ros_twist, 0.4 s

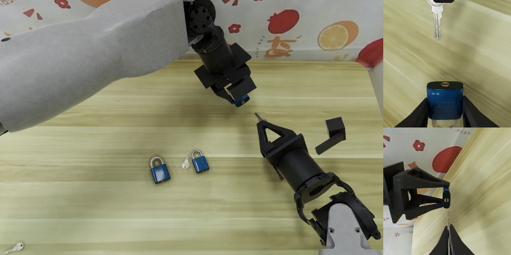R 480 -185 86, 87 38 -30, -11 -45 -89, 1. L 571 -141 61, -20 -46 -86, -47 82 -33, 35. Camera 242 -56 561, 44 2 -90, 3 -100 -1

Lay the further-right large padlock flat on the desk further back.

right_twist: {linear: {x: 0.012, y: 0.006, z: -0.001}, angular: {x: 0.00, y: -0.01, z: 0.00}}
right_gripper: {position: 0.000}
left_twist: {linear: {x: -0.003, y: 0.001, z: -0.003}, angular: {x: 0.00, y: 0.00, z: 0.00}}
left_gripper: {position: 0.000}
